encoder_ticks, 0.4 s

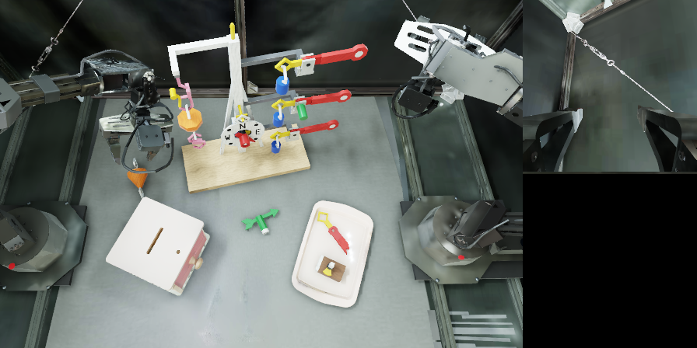R joints -43 -25 24 125 -81 82, 308 -384 330, 72 -41 -55, 49 87 0, 62. L joints 47 16 16 -7 90 110, 190 258 73, -46 26 -85, 36 -82 -44, 62. Camera -196 -27 821, 42 -2 -91, -2 -100 1
1564,1758,2321,3475,1130,2985,62,2580,2225,2225,1966,3068,3296,62

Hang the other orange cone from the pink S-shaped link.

1564,1758,2321,3475,1130,2985,62,2582,2238,2218,1952,3067,3307,64
